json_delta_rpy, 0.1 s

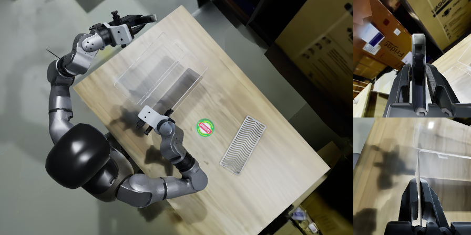R 222 -12 116, 14 67 -73, 99 -5 15, 2. L 412 128 346, 90 -34 -27, -43 -63 -64, 21. Camera 148 -177 1027, 13 9 -99, 57 -82 0

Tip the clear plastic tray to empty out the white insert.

{"right": {"position": {"x": -0.4, "y": 16.3, "z": -3.0}, "rotation": {"roll": 2.7, "pitch": 0.0, "yaw": 0.5}, "grip": 0.00}, "left": {"grip": 0.00}}
